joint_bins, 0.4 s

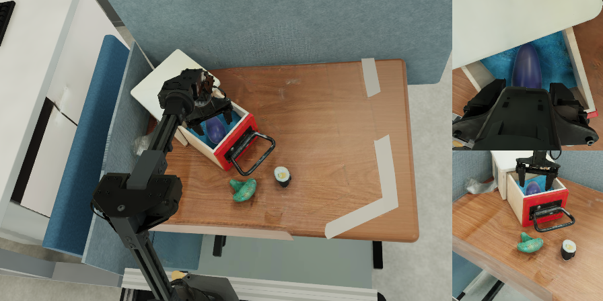R joints 3 24 -2 4 66 -32, 372 22 82, -6 8 -99, 54 -84 -10, 50. Camera 15 -248 765, 38 30 -87, 17 -95 -25

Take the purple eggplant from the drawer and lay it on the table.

128 130 131 129 122 125 125
